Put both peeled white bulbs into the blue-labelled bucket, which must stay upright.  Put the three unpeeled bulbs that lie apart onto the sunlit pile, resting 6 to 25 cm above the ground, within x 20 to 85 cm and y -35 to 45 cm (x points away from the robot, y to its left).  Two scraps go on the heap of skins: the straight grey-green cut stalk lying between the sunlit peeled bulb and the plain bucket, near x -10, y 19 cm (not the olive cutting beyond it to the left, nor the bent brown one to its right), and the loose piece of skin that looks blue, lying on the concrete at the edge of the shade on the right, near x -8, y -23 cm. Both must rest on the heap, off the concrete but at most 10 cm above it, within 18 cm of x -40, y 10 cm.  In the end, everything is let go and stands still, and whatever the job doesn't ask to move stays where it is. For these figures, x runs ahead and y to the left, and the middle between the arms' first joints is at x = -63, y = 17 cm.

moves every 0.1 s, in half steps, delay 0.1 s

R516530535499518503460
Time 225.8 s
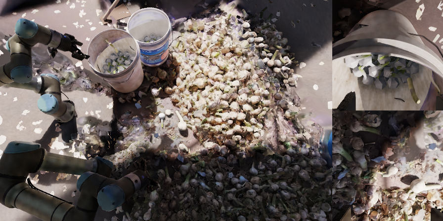C575 R485737239541588525449499586087 L390735397542588522451502587088

R530560568501536506460
R543590602503552510460
R545596606503554510470
R548600613502556511485
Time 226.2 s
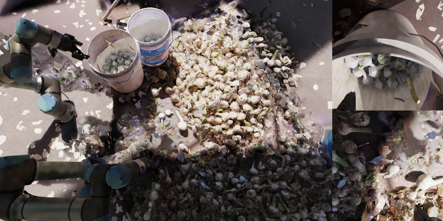C575 R491748252542589516471497595050 L390735397542588522451502587088

R548600613501556509495
R549598612501558509500
R547598612501556509500
R548596611502558511500
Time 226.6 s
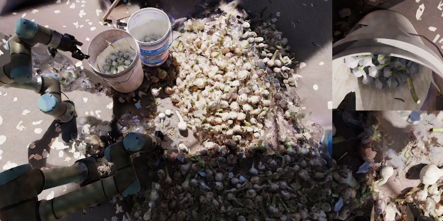C575 R500769275539592500511495599040 L390735397542588522451502587088

R548598613502556511500
R548598613502558511500
R547600612501556509500
R547598612501558509500
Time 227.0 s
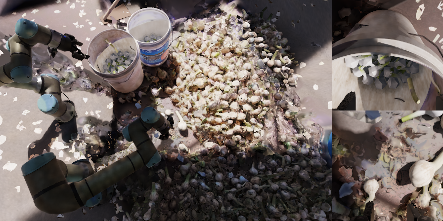C575 R509786296531594488547496588040 L390735397542588522451502587088

R547600612501556509500
R545600613502556511500
R547600612503556510500
R544592607502554508500
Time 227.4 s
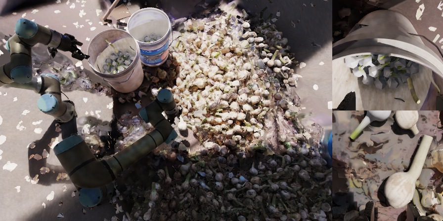C575 R517802314521596480572499569040 L390735397542588522451502587088

R539588600501550509500
R522554561500530504500
R508526525499512503500
hold
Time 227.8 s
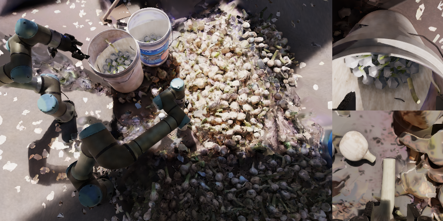C575 R523815329511597477588502548040 L390735397542588522451502587088

hold
hold
hold
hold
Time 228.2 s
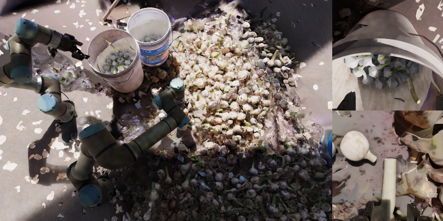C575 R523815329511597477588502548040 L390735397542588522451502587088

hold
hold
hold
R503516494507504489500
R506534487515506478500
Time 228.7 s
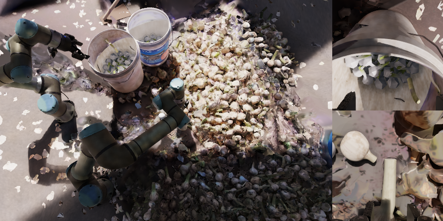C575 R523816329511597477588501548040 L390735397542588522451502587088

R509556476520510470500
R513564471520510467500
R513568474513506479500
R509560479506502490500
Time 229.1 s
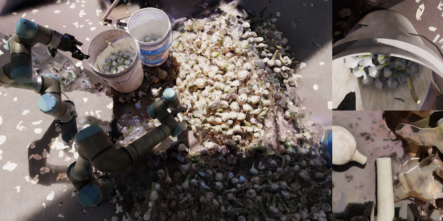C575 R525826325527595487588481543040 L390735397542588522451502587088

R509544488
R503536489
R503522494
R501518495
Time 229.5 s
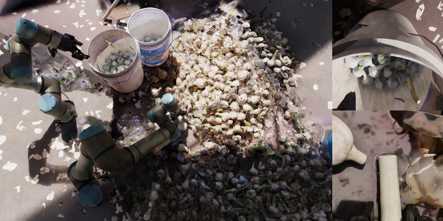C575 R526834323530595488588478542040 L390735397542588522451502587088

R502512496
R502508496
R500504496500500500460
R501502497500500500460
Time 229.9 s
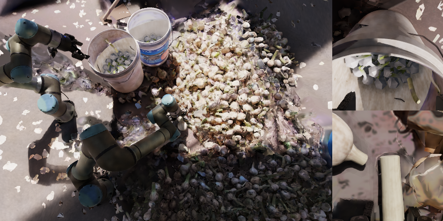C575 R526836322530595488588478542038 L390735397542588522451502587088

R501500497500502500463
R501498497500502500475
R501500497500502500475
R502500499500500500475
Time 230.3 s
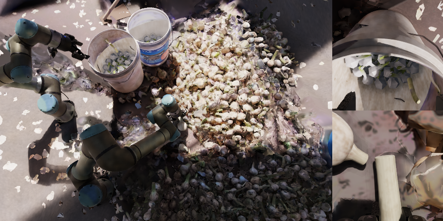C575 R526836322529595487588478542025 L390735397542588522451502587088

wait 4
R497466502
R492434502500498500490
R496390509496474500490
R505374516494450501490
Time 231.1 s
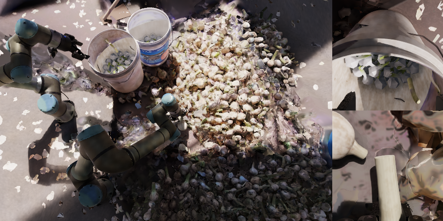C575 R526829322529595487588479543025 L390735397542588522451502587088

R512372521489430502490
R516382519489428502490
R520396523487426501490
R525402527488426503490
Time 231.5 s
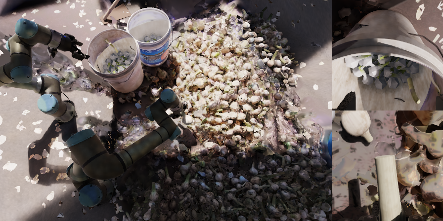C575 R528807326532594494563483576025 L390735397542588522451502587088

R531416537488424503490
R535426544488424503490
R542444556487426501490
R547460561487426501490
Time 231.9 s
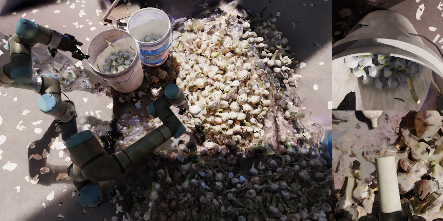C575 R534792332532595502520491598025 L390735397542588522451502587088

R556476572488426503490
R560486579488424503490
R565498585488426503490
R566504586488426503490
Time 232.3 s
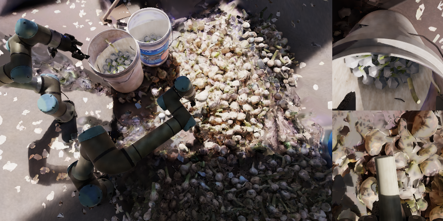C575 R544787346528596509473499596025 L390735397542588522451502587088

R561532578488436503490
R555560570489444502490
R534580543494468501490
R520582526498484501490
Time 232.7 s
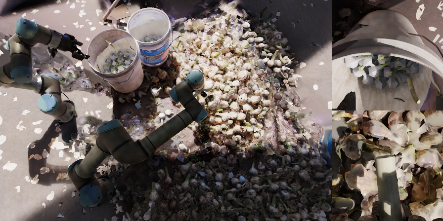C575 R555794359523597512438505579025 L390735397542588522451502587088

R505564509
R502544503
R498522501
R498518501
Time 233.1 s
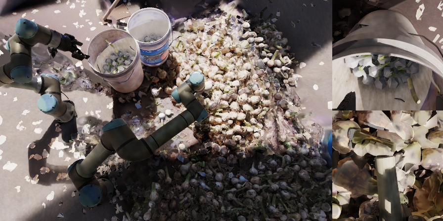C575 R557804361522597513435505576025 L390735397542588522451502587088

R498510501500500500518
R498508501498500501518
R498504501498500501518
R498502501500500500510
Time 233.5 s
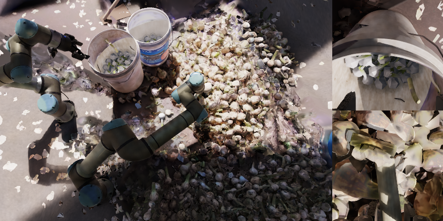C575 R557805361522597513435505576038 L390735397542588522451502587088

R497504502
hold
R498494501
hold
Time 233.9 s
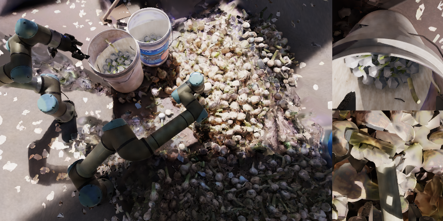C575 R557806361522597513435505576043 L390735397542588522451502587088

hold
hold
hold
R496472498
R490444494
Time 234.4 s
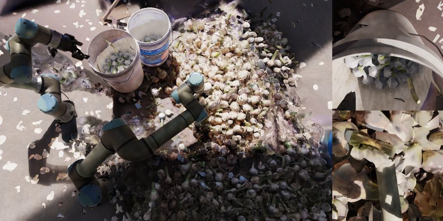C575 R557805361522597513435505576043 L390735397542588522451502587088

R467414482499506503525
R446404471499512505525
R411440455497526511523
R389482444496536514510
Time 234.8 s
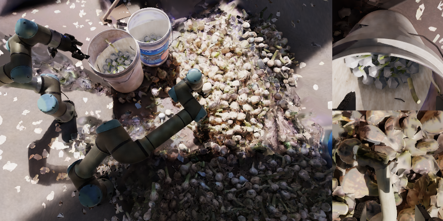C575 R550791357521597511439504579063 L390735397542588522451502587088

R374524439496544516500
R378532441497544515500
R384554445498546517500
R388564447498546517500
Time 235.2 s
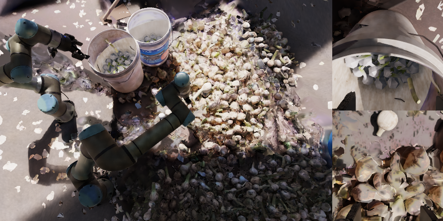C575 R528794347513599505462501593068 L390735397542588522451502587088

R397578451496544516500
R401584453496542516500
R423574464496534514500
R436560470499528510500
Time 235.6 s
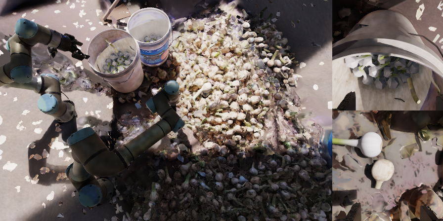C575 R509808338503600500489500599068 L390735397542588522451502587088

R469530486499514505500
R484514493499506503500
hold
R499504498
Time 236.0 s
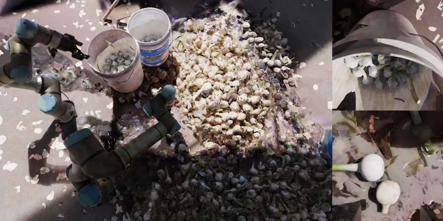C575 R503813335500600499498501600068 L390735397542588522451502587088

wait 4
R502526499
R502550499
R502580499
R502590499
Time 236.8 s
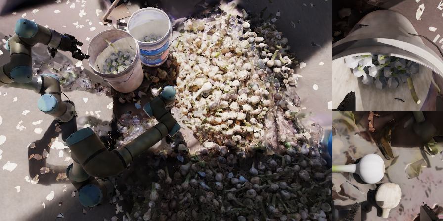C575 R503819335499600499498501600068 L390735397542588522451502587088

R501586497
R501572497
R501550497
R500538500
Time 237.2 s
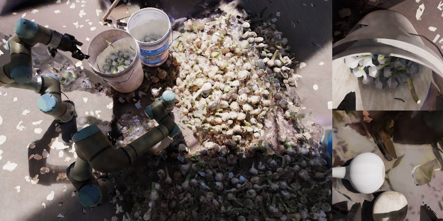C575 R503834335499600499498501600068 L390735397542588522451502587088

R500522500
R500518500
R500508500500502500460
R500504500500502500460
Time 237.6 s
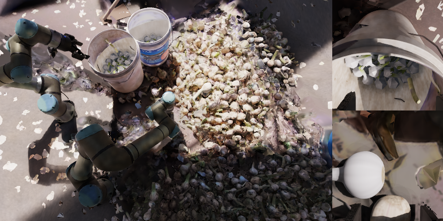C575 R503837335499600499498501600067 L390735397542588522451502587088

R500500500500500500460
R500500500500500500460
R500500500500500500460
R500500500500500500460
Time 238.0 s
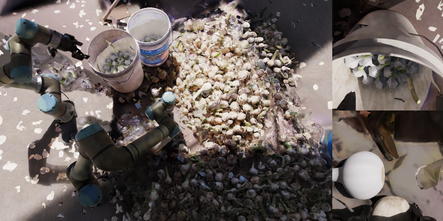C575 R503838335499600499498501600044 L390735397542588522451502587088

R500500500500500500460
hold
R500468500501496497490
R500438500501492495490
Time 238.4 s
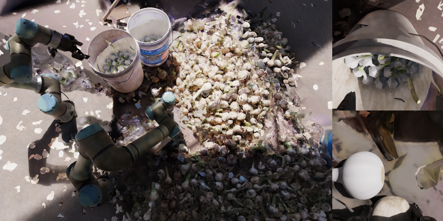C575 R503838335499600499498501600044 L390735397542588522451502587088

R509390499502486492490
R518366499503484489490
R545356494505480488490
R567364491505482488490
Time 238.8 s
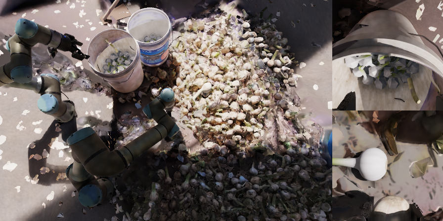C575 R506816335505600501488499599044 L390735397542588522451502587088

R588374488505482488490
R591378489503482489490
R606394483502480487490
R617406483502480487490
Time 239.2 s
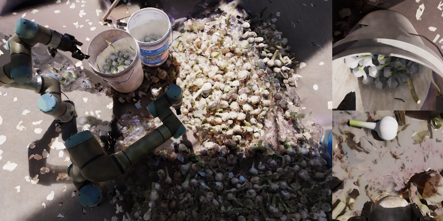C575 R520796333511599504478498598044 L390735397542588522451502587088

R631436479505480488490
R639454480505480488490
R644478477503480489490
R647490475503482489490
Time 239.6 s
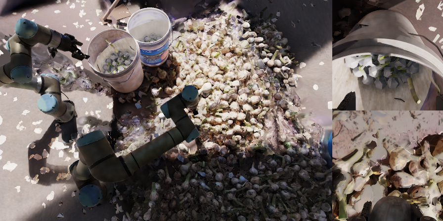C575 R547784329519598509464498593044 L390735397542588522451502587088

R647496475503482489490
R648498476503482489490
R641510480503482489490
R632524481502484492490
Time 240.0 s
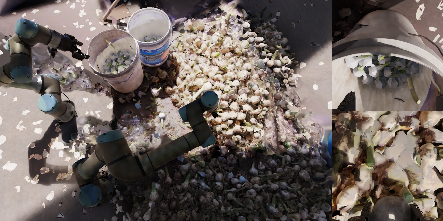C575 R574784325524596513453500589044 L390735397542588522451502587088

R593550490501488495490
R563566498501494497490
R524558502
R512538500
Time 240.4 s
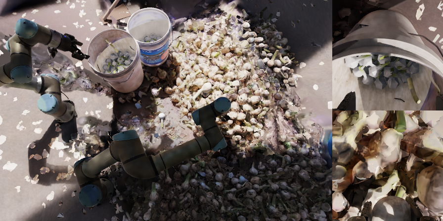C575 R588794324526595515449500586044 L390735397542588522451502587088

R500518500
R502512499
R500508500500500500518
R500506500500500500518
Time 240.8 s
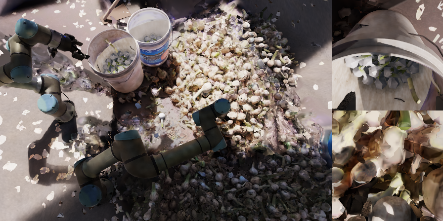C575 R588797324526595515449500586044 L390735397542588522451502587087

R500504500500500500518
R500502500500500500511
hold
hold
